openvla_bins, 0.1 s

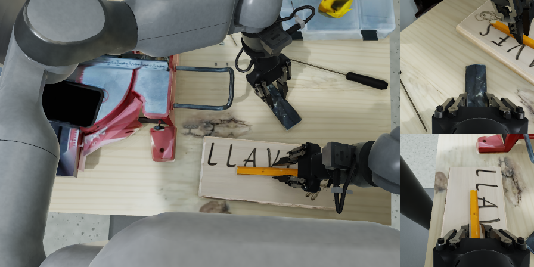R 157 78 1001, -50 14 86, 6 -98 19, 25. L 167 -68 1049, 30 56 77, -81 58 -11, 31. Camera 1029, 0 -19 -98

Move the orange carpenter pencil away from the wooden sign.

128 128 128 128 128 128 0 128 128 128 128 128 128 58
